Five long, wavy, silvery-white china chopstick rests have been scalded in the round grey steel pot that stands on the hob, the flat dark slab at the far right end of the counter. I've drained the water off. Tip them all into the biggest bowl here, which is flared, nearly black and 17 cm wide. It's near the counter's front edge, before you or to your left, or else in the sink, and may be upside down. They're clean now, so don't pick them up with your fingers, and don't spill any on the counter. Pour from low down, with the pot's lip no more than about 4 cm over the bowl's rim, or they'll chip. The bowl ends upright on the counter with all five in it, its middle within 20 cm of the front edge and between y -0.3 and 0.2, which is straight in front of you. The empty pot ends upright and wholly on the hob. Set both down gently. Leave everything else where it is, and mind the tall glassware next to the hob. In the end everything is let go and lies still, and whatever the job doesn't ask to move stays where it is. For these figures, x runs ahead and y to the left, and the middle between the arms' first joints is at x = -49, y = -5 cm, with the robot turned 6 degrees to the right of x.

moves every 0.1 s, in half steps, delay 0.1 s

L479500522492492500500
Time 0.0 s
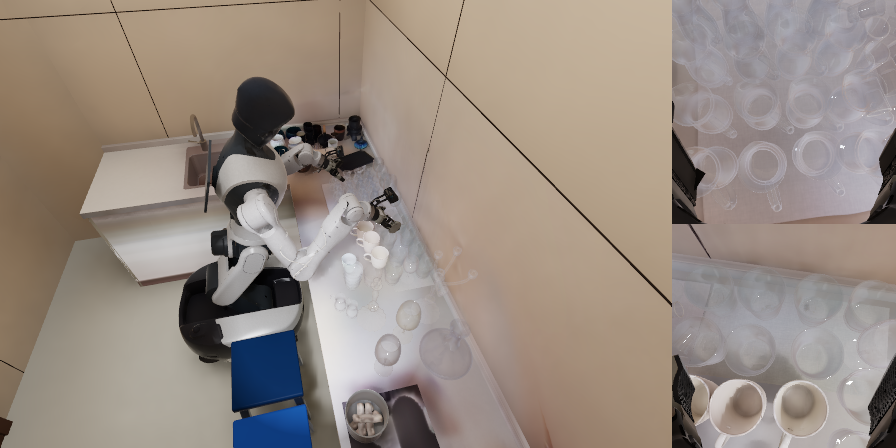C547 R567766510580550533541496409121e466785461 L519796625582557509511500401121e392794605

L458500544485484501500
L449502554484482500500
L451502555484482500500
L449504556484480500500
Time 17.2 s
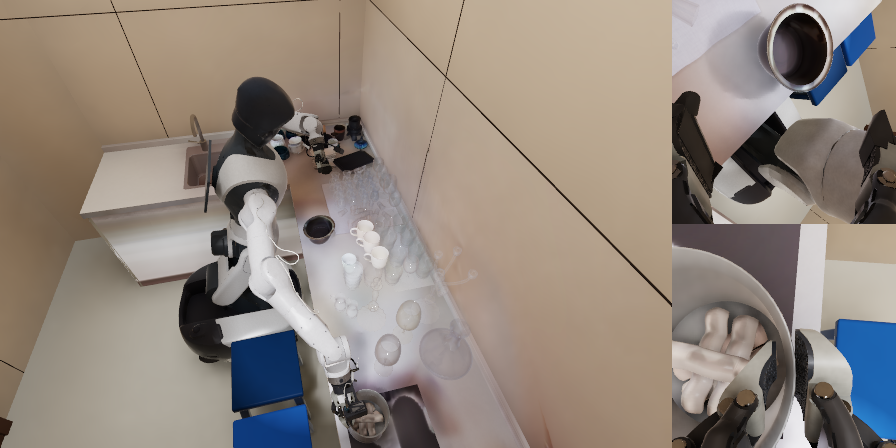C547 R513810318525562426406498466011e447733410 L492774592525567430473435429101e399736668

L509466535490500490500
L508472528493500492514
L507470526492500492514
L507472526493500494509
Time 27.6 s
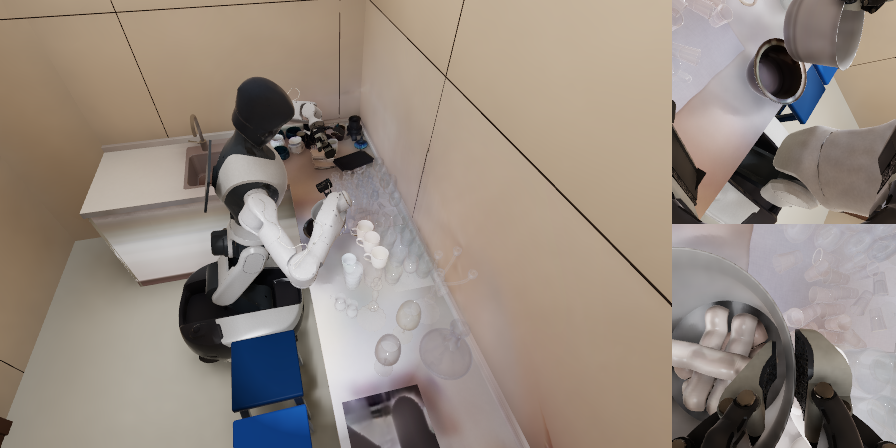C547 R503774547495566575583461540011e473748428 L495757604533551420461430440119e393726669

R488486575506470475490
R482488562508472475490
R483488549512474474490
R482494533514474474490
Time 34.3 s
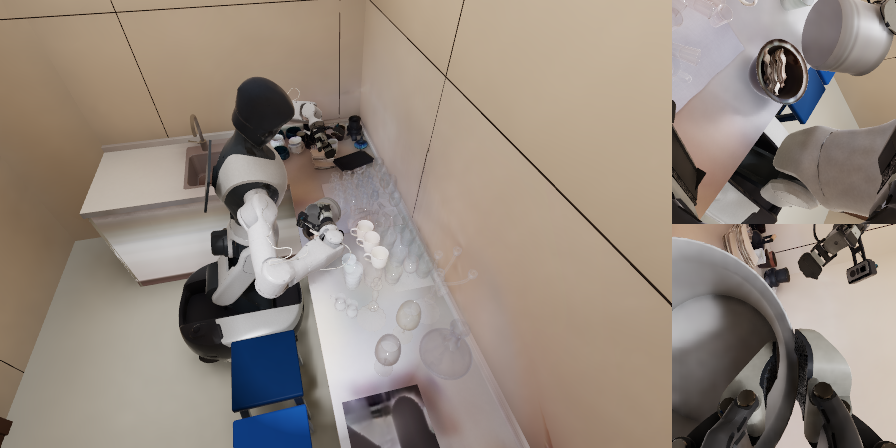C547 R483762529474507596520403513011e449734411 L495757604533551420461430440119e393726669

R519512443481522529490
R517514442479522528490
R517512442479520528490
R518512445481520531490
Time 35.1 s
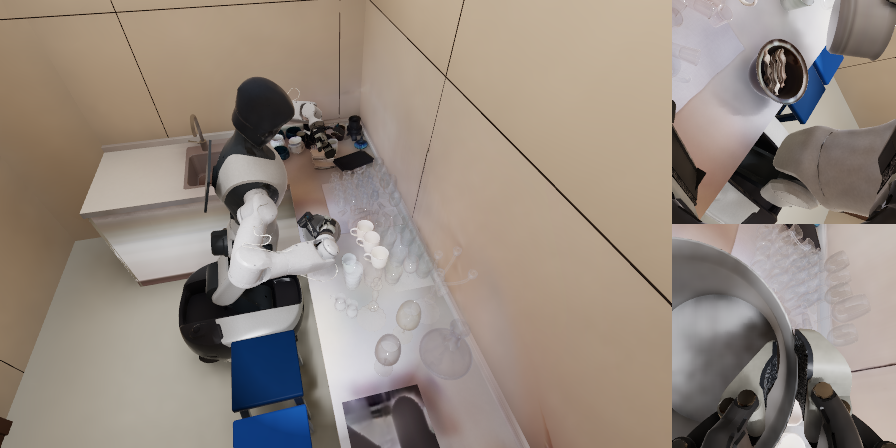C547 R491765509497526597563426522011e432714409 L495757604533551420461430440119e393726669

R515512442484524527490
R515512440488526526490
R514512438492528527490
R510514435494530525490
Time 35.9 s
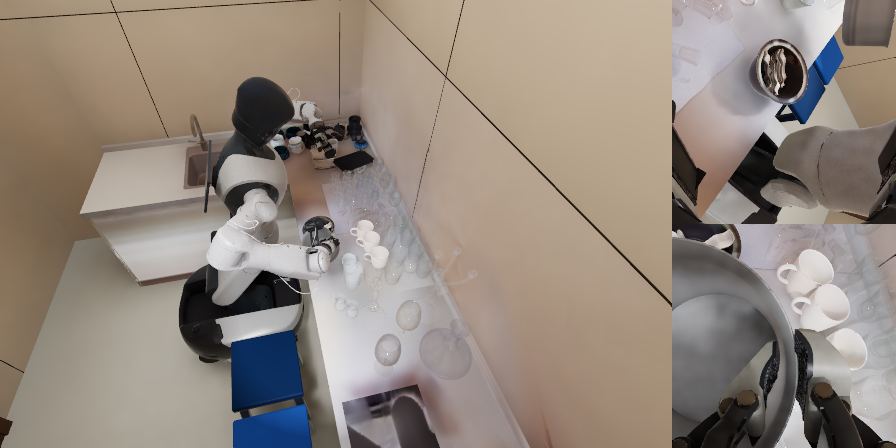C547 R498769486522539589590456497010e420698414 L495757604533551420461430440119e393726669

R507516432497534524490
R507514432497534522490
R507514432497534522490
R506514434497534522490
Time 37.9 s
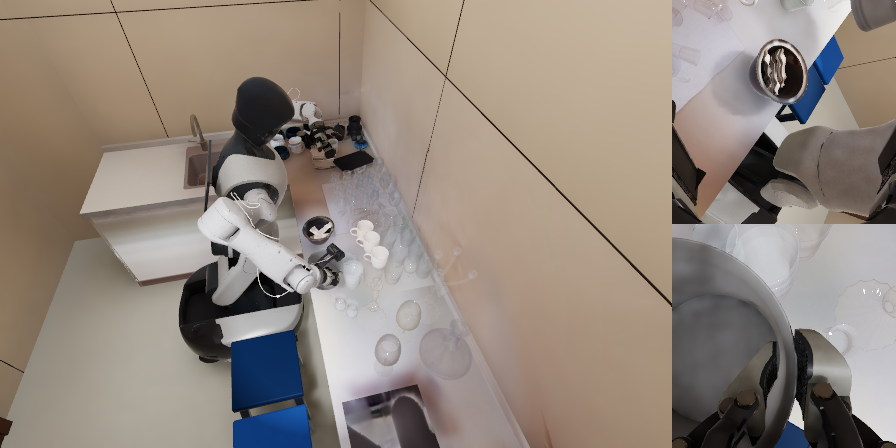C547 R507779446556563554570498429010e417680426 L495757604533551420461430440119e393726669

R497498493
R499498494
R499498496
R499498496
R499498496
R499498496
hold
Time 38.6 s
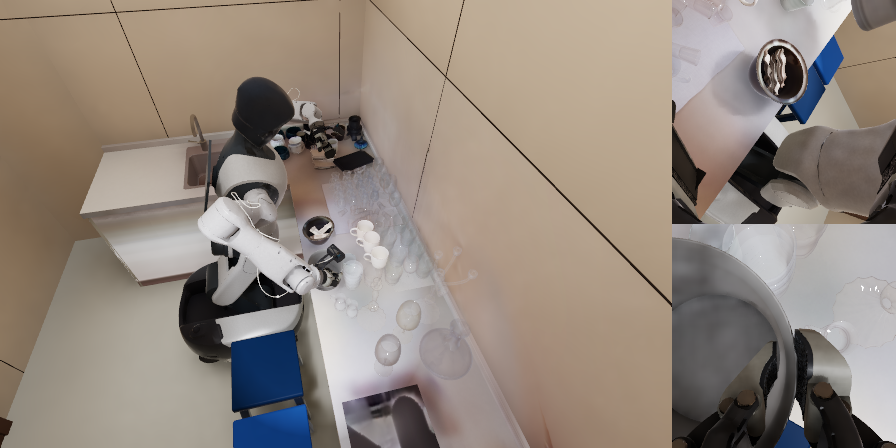C547 R506779445556563554570499428010e418680426 L495757604533551420461430440119e393726669

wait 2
R501500469498512502490
R503500439496524501490
R503500431496526499490
R501500431496526499490
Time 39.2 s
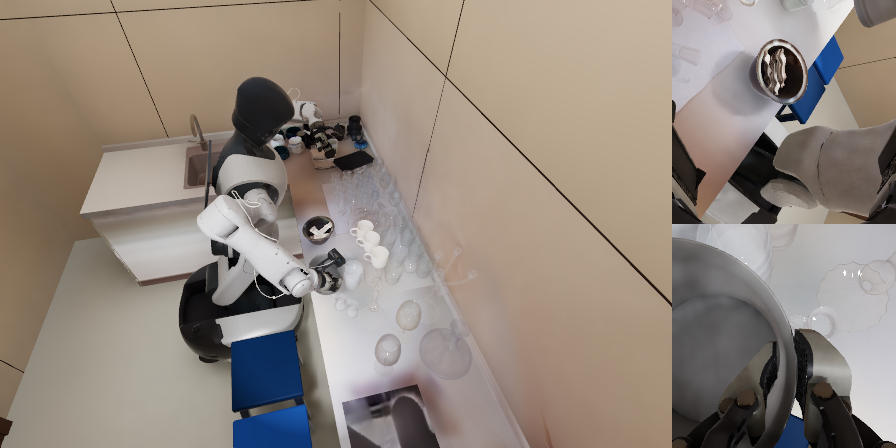C547 R507779437561564546562498421010e417679427 L495757604533551420461430440119e393726669

R502500427496528501490
R503500431496524501490
R503500433496524499490e492504498
R502500427496528499490e490504498
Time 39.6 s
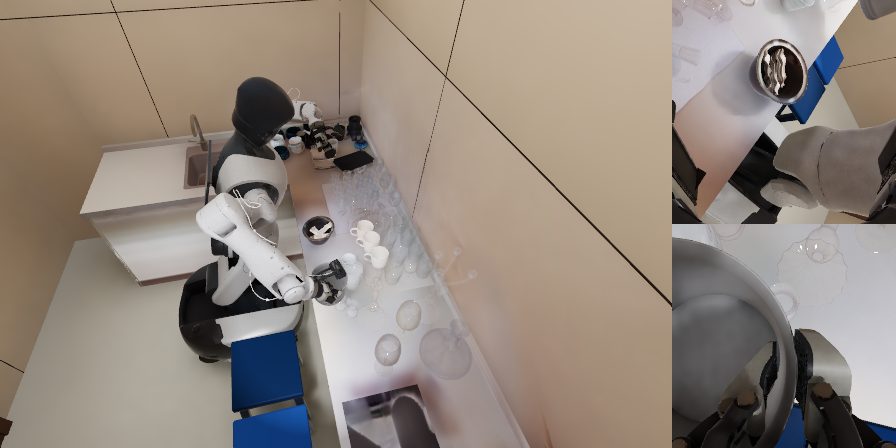C547 R507779422568565533546496411010e417678428 L495757604533551420461430440119e393726669

R503498433498526500490
R503498433498526500490
R501498429496528501490
R501500433496524501490
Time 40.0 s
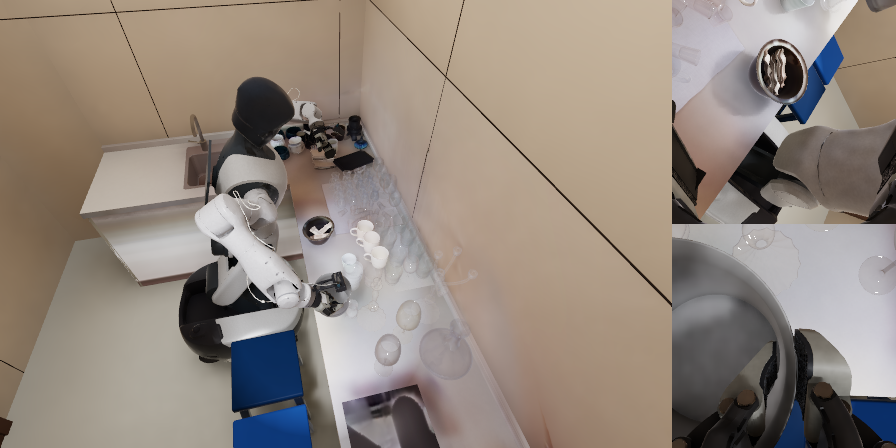C547 R508778408574565518528495404010e416679428 L495757604533551420461430440119e393726669

R500502434498524500490
R499504432498528500490
R495504429498530502490
R495504429498532502490e496512491
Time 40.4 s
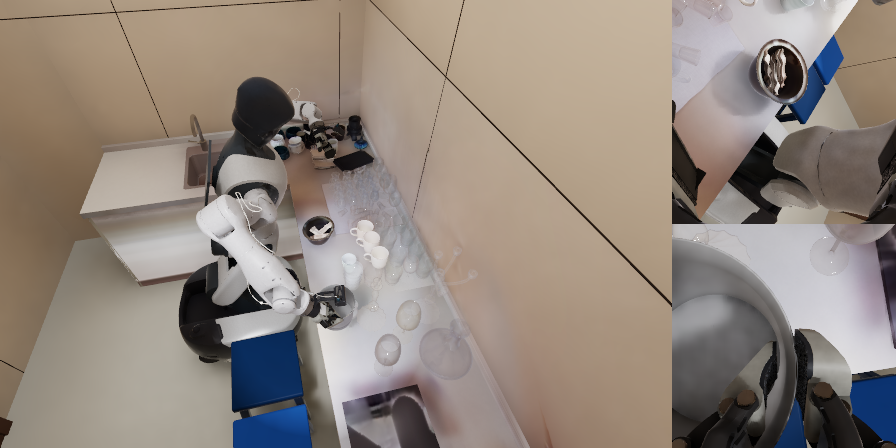C547 R508778393576565502508493401010e417679427 L495757604533551420461430440119e393726669

R494506427498534502490e494514489
R495504429500534498490
R493504431500534498490
R491506430500534500490
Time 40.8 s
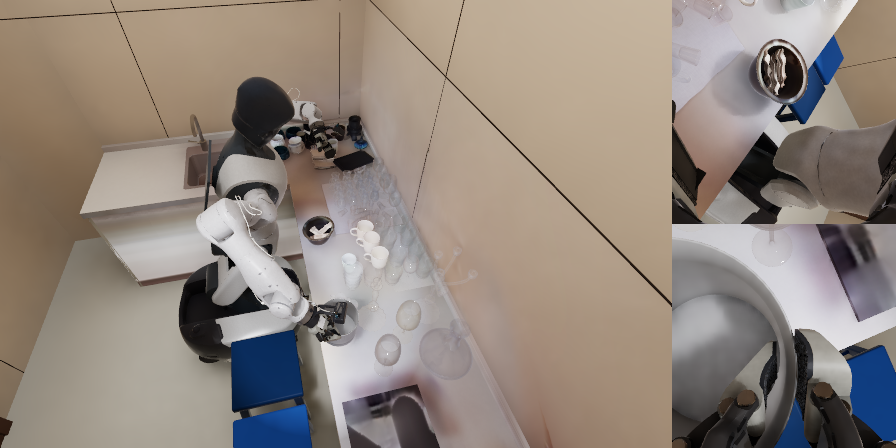C547 R506779378573566482483492402010e417681425 L495757604533551420461430440119e393726669

R491506430500534500490
R493504431500534500490
R494504433500534500490
R497506432500532500490
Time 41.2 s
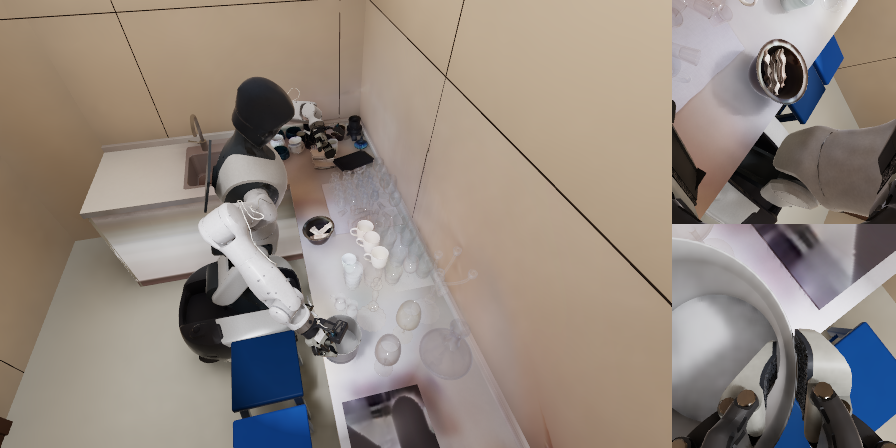C547 R503780362566566464458492410010e419684423 L495757604533551420461430440119e393726669

R501510433500532500490
R503512431498534500490e512536474
R514518438500532500490e519544469
R527524442500530498490
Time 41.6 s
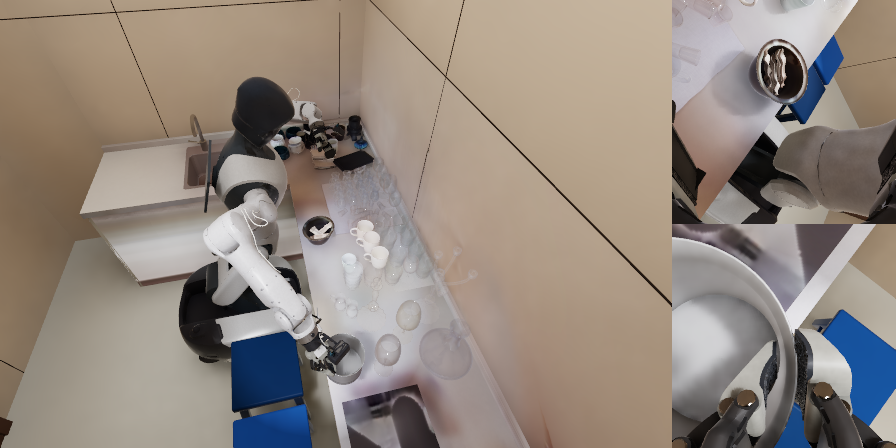C547 R501783347554566448436491423010e422690419 L495757604533551420461430440119e393726669

R538530449500528498490
R539538451500526498490
R540536458500522498490
R540538458500524500490
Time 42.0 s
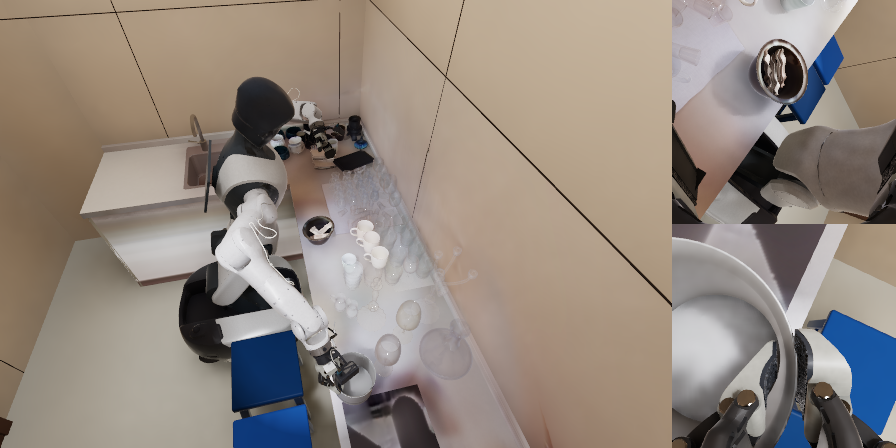C547 R507789336542565437422492438010e430701413 L495757604533551420461430440119e393726669

R542538456500526500490
R542540456502524498490
R540544458502522498490
R535546461500522498490
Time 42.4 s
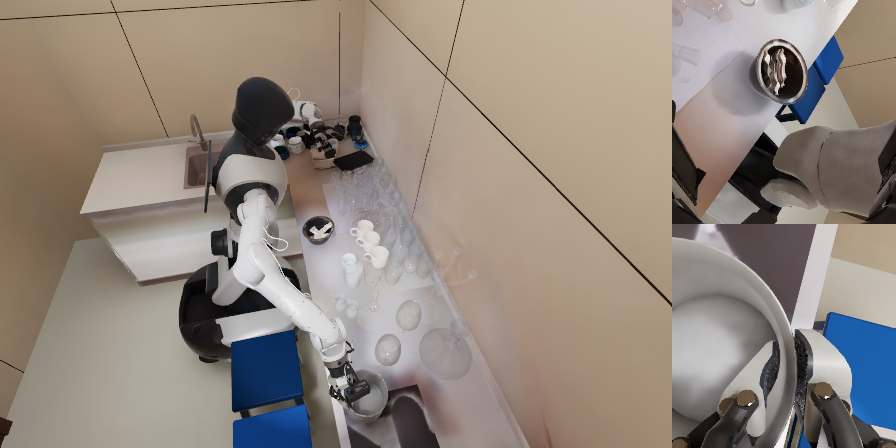C547 R514796326530566431412491453011e440716410 L495757604533551420461430440119e393726669

R529544470500518498490
R520532482503512497490
R517528489503510497490
R513526488502508498490
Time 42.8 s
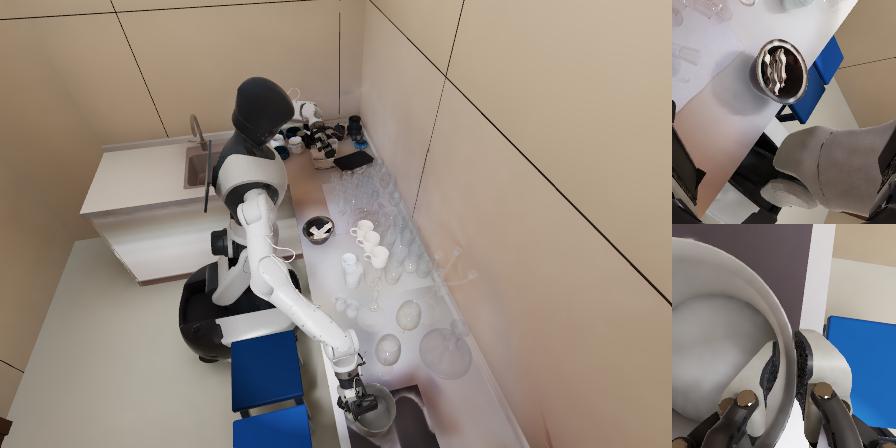C547 R518803320523565428408490462011e448734411 L495757604533551420461430440119e393726669

R512528492503506497490
R513522495503504497490
R509514498
R506510501
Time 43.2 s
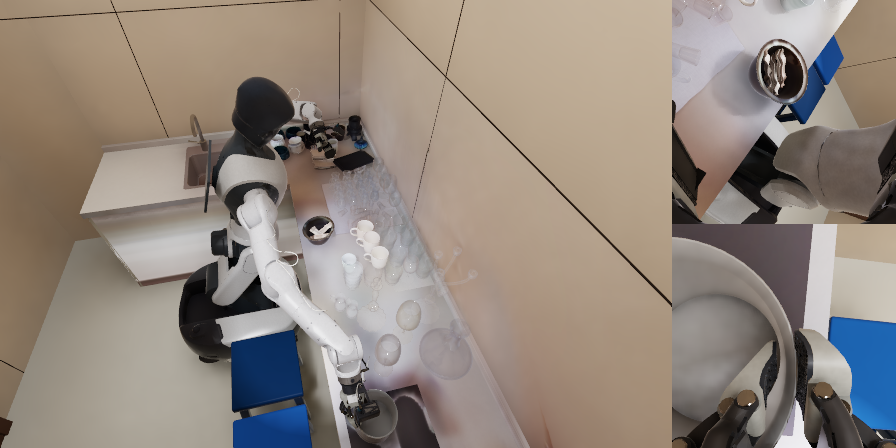C547 R519807318521566427407491465011e453742414 L495757604533551420461430440119e393726669

R502512500
R500514498
R502514498
R502512498
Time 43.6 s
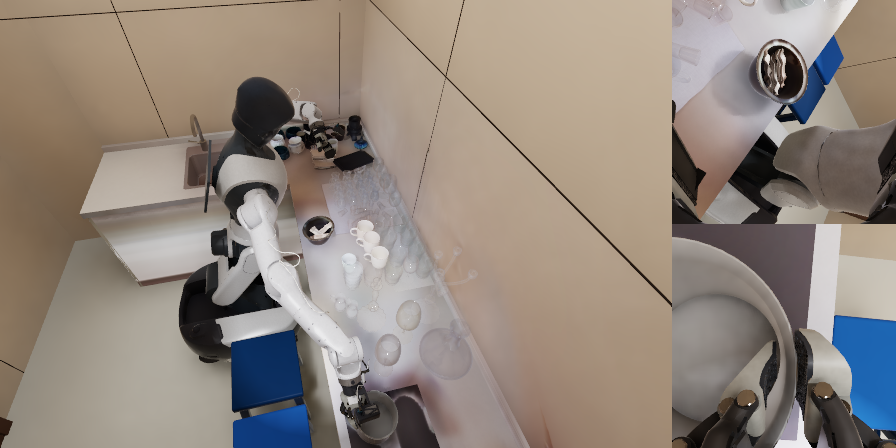C547 R520810317521566428407491466011e455744415 L495757604533551420461430440119e393726669

R502506500
R502504502
R501504504
R501504504
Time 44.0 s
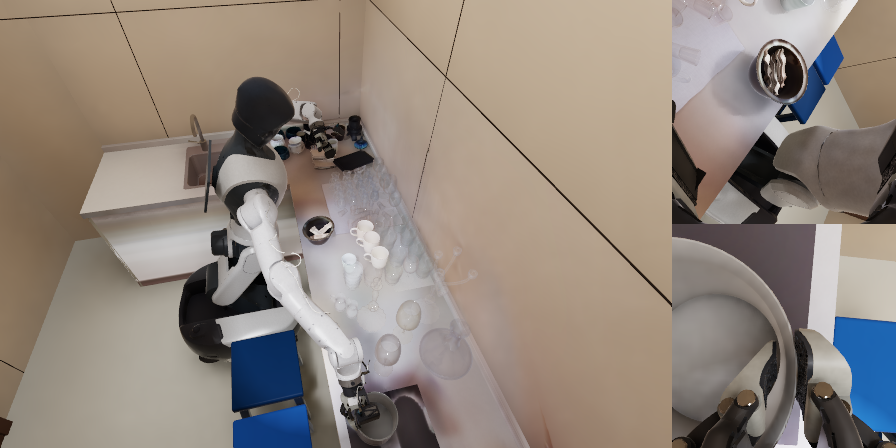C547 R520811317521565427406492466011e456745416 L495757604533551420461430440119e393726669

R501504504
R501504504
R501504504
R502502502
R502502502
R502502502
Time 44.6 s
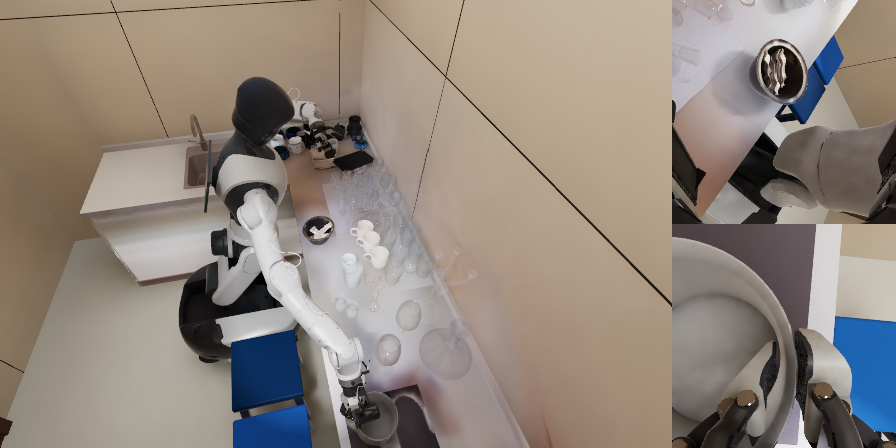C547 R520811317521566427406492466011e456745416 L495757604533551420461430440119e393726669

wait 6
R502502502500500500530
R502502502500500500530
R497498495498502500523
R493494492498502500506
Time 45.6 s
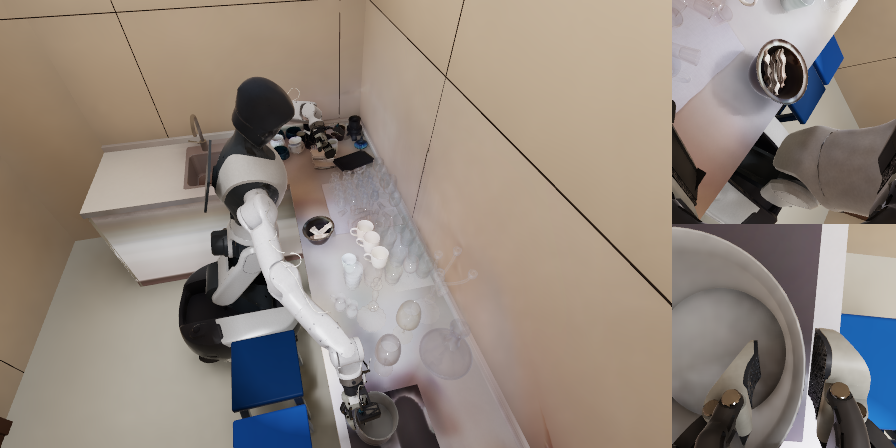C547 R521812318521566428406492465036e456745416 L495757604533551420461430440119e393726669

R497496495
R499496496
hold
R501460504
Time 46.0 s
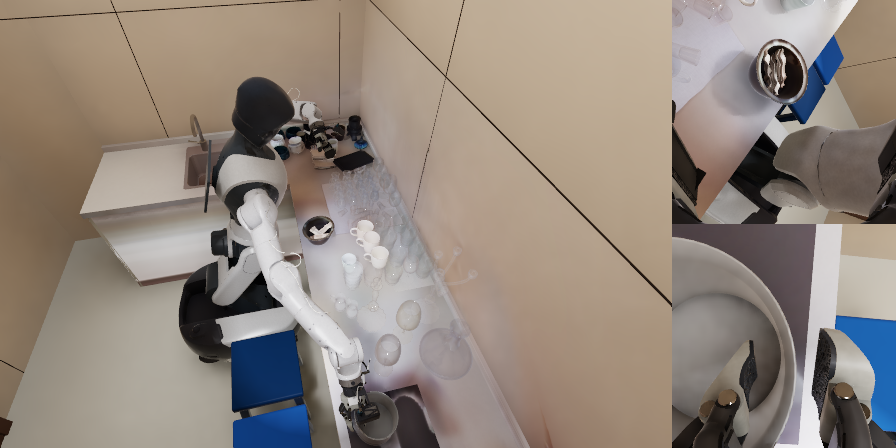C547 R520811317520566427406492466039e456744415 L495757604533551420461430440119e393726669

R500422508
R492398510
R489400522
R486404534
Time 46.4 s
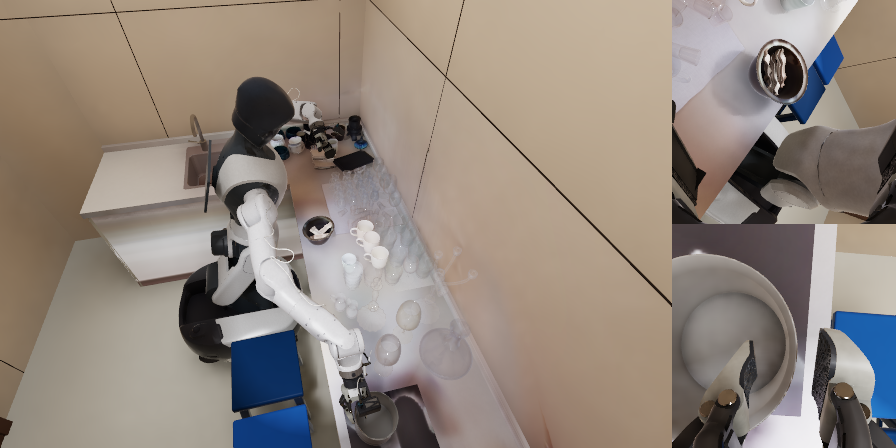C547 R520797321521567429406494467039e448734411 L495757604533551420461430440119e393726669

R485408540
R489444522
R495476503
R496498499
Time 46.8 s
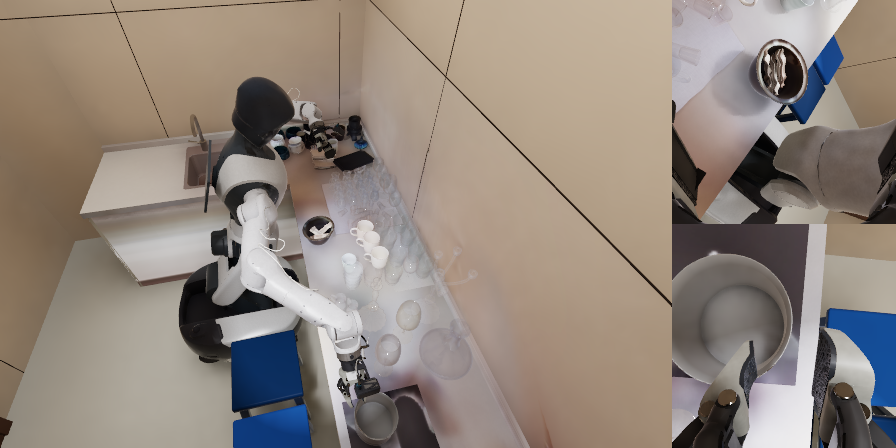C547 R518784327521566428406492466039e441720409 L495757604533551420461430440119e393726669

hold
R498498498
hold
hold
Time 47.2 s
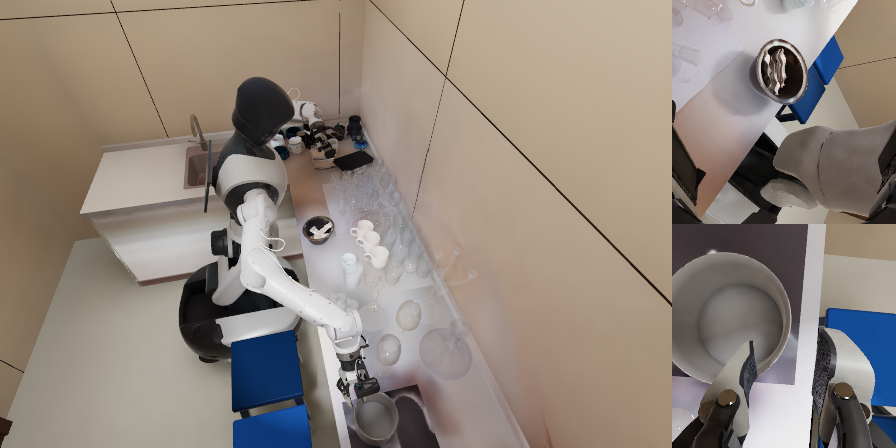C547 R518784327521566428406492466039e441720409 L495757604533551420461430440119e393726669

hold
hold
hold
hold
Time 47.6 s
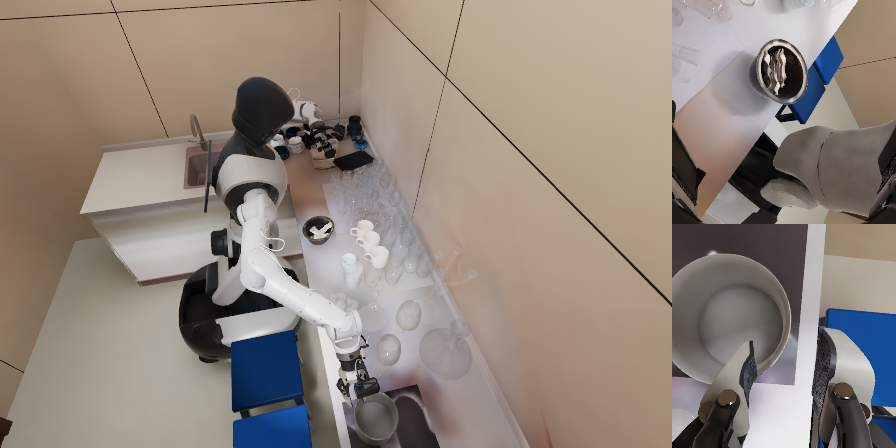C547 R518784327521566428406492466039e441720409 L495757604533551420461430440119e393726669

hold
hold
hold
hold
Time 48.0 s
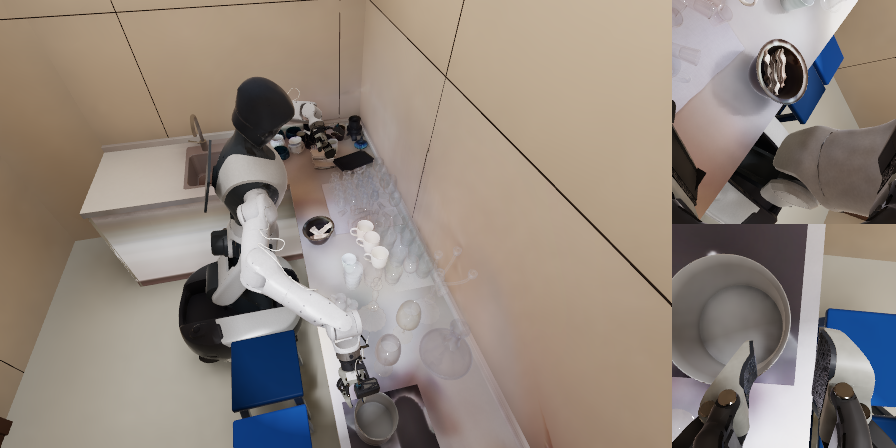C547 R518784327521566428406492466039e441720409 L495757604533551420461430440119e393726669

hold
hold
hold
hold
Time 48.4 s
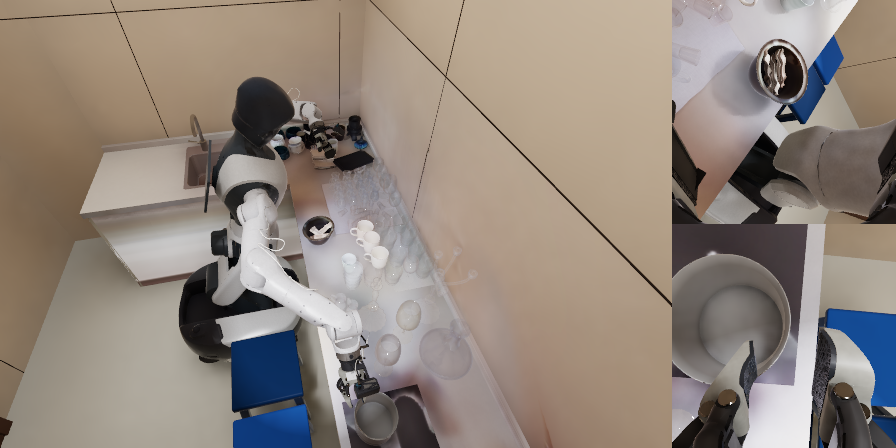C547 R518784327521566428406492466039e441720409 L495757604533551420461430440119e393726669

done
